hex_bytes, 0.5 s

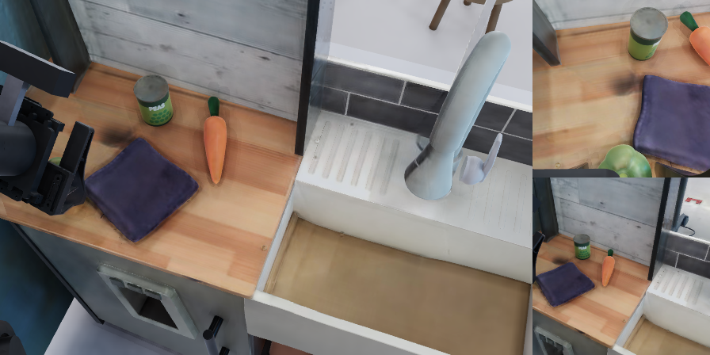R -252 600 347, 29 82 49, 87 -2 -48, 73. Camera 766, 0 86 51, 100 0 0

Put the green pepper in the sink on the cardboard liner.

7FB7FD8018018097F4513
